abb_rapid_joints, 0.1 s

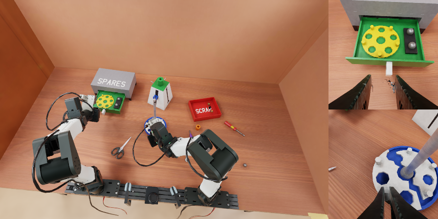R joints 48 98 35 21 8 7, 290 30 57, 60 44 -66, 60 -80 1, 8. L joints 21 82 38 -1 19 17, 359 339 117, 75 -4 -66, -5 -100 0, 30. Camera -132 -47 920, 55 3 -83, 9 -100 2
T_ROB_R: MoveAbsJ [47.9,98.0,35.2,20.9,8.1,6.7], vmax, fine, tool0;
T_ROB_R: g_MoveTo 7.8;
T_ROB_L: MoveAbsJ [21.4,81.6,37.8,-0.7,18.8,17.4], vmax, fine, tool0;
T_ROB_L: g_MoveTo 30.1;

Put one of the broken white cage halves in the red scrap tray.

T_ROB_R: MoveAbsJ [48.8,86.0,31.7,12.1,8.7,5.9], vmax, fine, tool0;
T_ROB_R: g_MoveTo 0.0;
T_ROB_L: g_MoveTo 29.7;
